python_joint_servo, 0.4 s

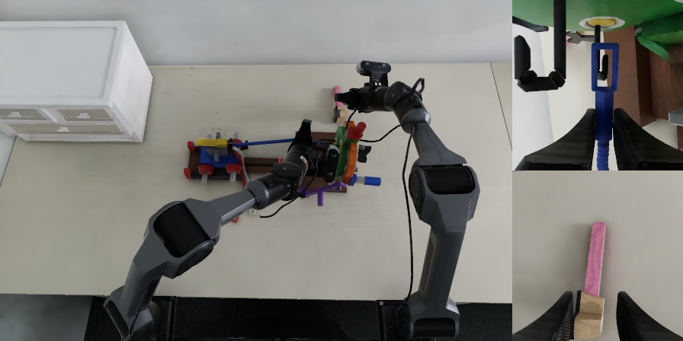R joints 3 131 -100 32 34 -21, 561 -207 77, 50 31 -81, 9 -95 -31, 29. L joints -51 123 -85 66 24 -1, 411 -82 112, 70 -28 -65, -65 11 -75, 11. Camera -11 4 989, 37 5 -93, 2 -100 -4
right.servo_j([0.048, 2.292, -1.737, 0.559, 0.601, -0.361])
right.gripper.move(0.029)
left.servo_j([-0.895, 2.149, -1.478, 1.149, 0.423, -0.011])
left.gripper.move(0.011)

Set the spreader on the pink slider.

right.gripper.move(0.030)
left.servo_j([-0.893, 2.169, -1.514, 1.082, 0.452, 0.067])
left.gripper.move(0.000)
